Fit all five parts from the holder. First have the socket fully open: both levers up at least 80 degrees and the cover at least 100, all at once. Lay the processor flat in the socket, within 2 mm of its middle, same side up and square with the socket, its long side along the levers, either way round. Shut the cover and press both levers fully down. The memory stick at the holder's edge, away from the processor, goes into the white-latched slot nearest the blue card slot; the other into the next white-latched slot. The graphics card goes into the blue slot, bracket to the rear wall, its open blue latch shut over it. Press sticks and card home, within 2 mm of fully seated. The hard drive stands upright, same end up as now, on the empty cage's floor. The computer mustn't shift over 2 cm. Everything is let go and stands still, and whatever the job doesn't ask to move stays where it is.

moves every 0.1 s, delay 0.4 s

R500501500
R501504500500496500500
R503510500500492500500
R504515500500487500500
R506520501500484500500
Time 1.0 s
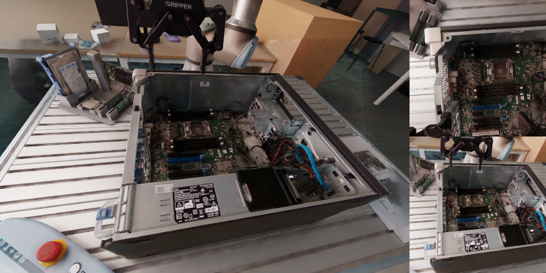C548 R488543327500600502599500512087

R507523502499480499500
R509527503499477499500
R510530504499475499500
R511532505499473500500
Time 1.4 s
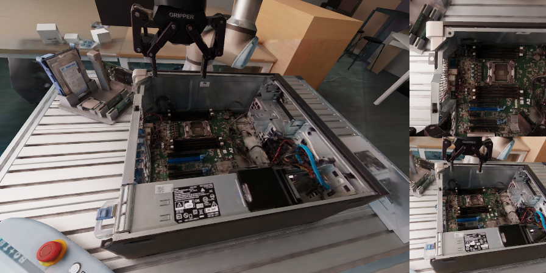C548 R489547327500600502597499523087

R512534506499471500500
R513534508499469500500
R514535510500468500500
R514535511500468500500
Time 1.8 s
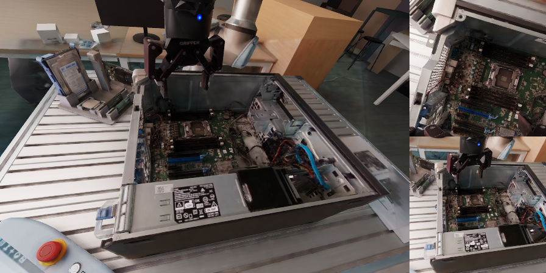C548 R492558328500600501584499554087

R514534512499468500500
R514532514499469500500
R515530515499470500500
R514528515499471500500
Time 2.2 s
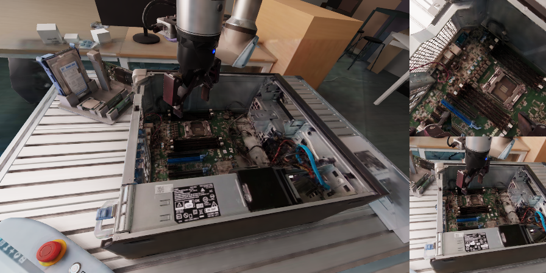C548 R497571332500600501557499582087

R513526515499473500500
R512524514499475500500
R511521513500478500500
R510517512500481500500
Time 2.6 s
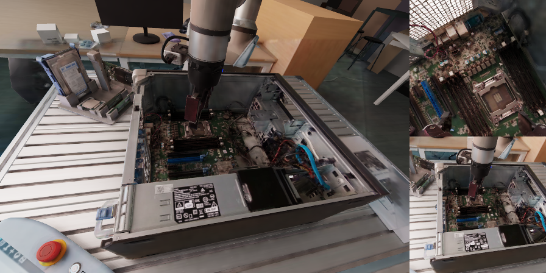C548 R502582337500600499521501598087

R508513510500484500500
R506510508499488500500
R503506505499493500500
R502503502
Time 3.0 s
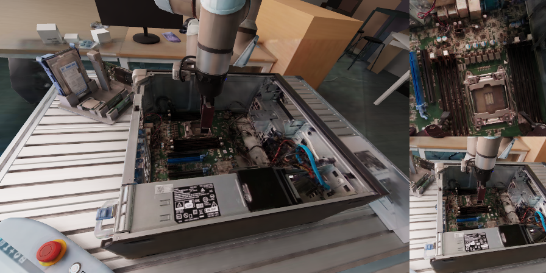C548 R506590342500600499492501600087

hold
hold
hold
hold
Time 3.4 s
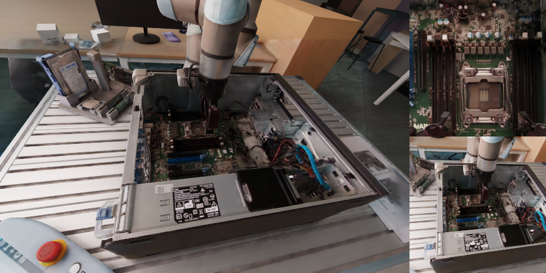C548 R508593344500600498482502598087

R500502500
R500505501
R500507501
R500507501
R500506501
R500506501
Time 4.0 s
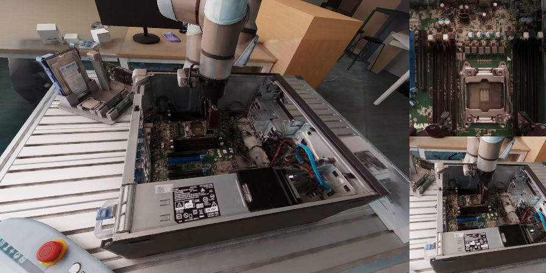C548 R508593344500600498482502598087

R500505501
R500505500
R500504501
R500504500
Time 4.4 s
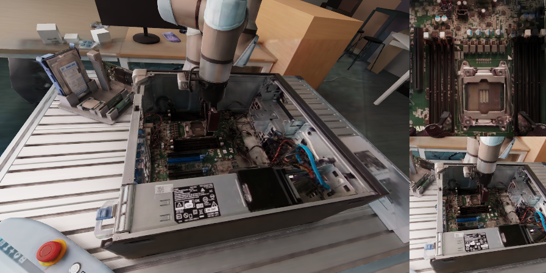C548 R508596344500600498482502598087

R500503501
R500503500
R500503500
R500503500
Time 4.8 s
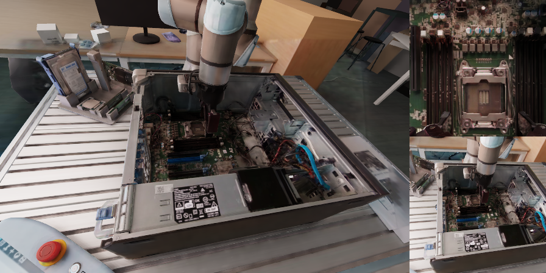C548 R508597344500600498482502598087

R500503500
R500503501
R500503500
R500502501
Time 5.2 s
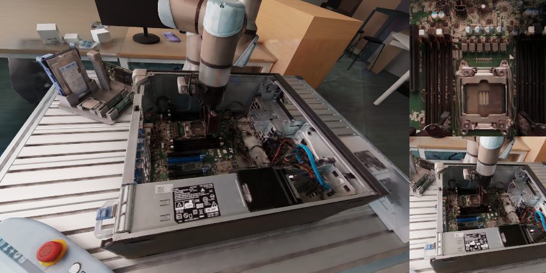C548 R508598344500600498482502598087

R500501499
hold
R500500497
R500500497
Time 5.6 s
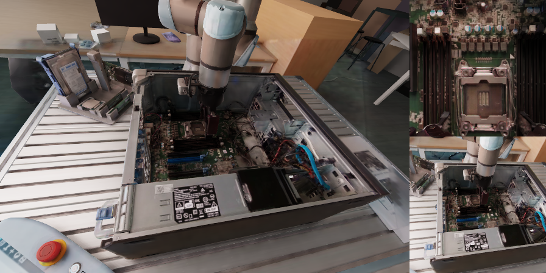C548 R508599344500600498482502598087

R500500498
hold
hold
hold
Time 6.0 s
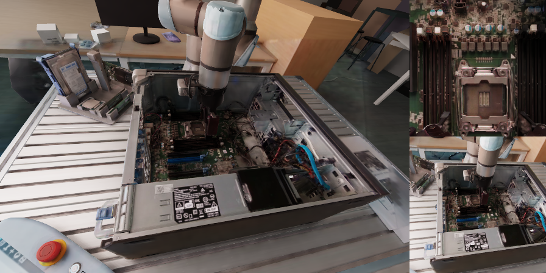C548 R508599344500600498482502598087

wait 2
R500498499
R500497498
R500496498
R500495498
R500494498
R500493498
R499493498
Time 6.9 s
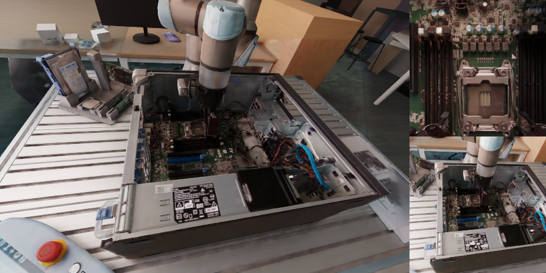C548 R508599344500600498482502598087

R499492497
R498491497
R498491497
R497491497
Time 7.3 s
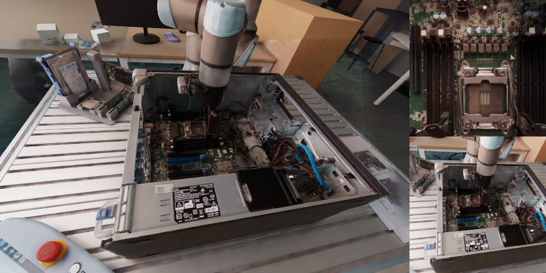C548 R508597344500600499482501598087

R497492497
R496492497
R496492497
R496492497
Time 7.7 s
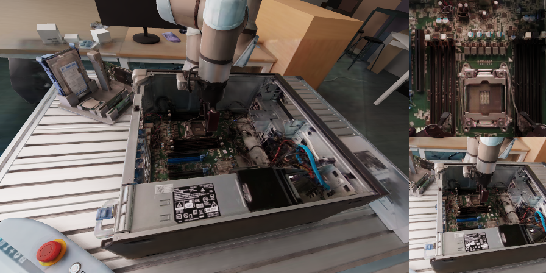C548 R507594344500600499482501598088

R495492497
R495492497
R495492497
R495492497
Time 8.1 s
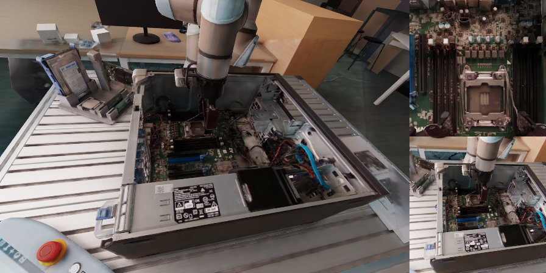C548 R506592344500600499482501598088

R495493497
R494493496
R493493496
R492493496
